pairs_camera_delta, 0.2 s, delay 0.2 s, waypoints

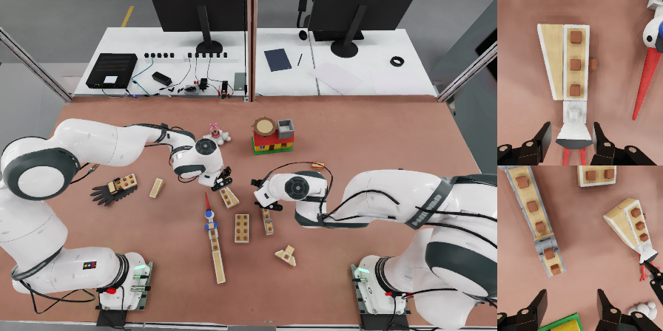R 58 85 964, -23 7 97, -96 -19 -22, 60. L -144 80 1052, 1 42 91, -88 44 -20, 50. Camera 1046, -1 -44 -90

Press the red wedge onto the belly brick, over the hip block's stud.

R: position x=+138 y=-53 z=+9 rotation rx=-17.0 ry=+4.8 rz=+38.5 grip=-9 | L: position x=-1 y=+4 z=-3 rotation rx=-1.4 ry=+0.1 rz=+0.2 grip=+1
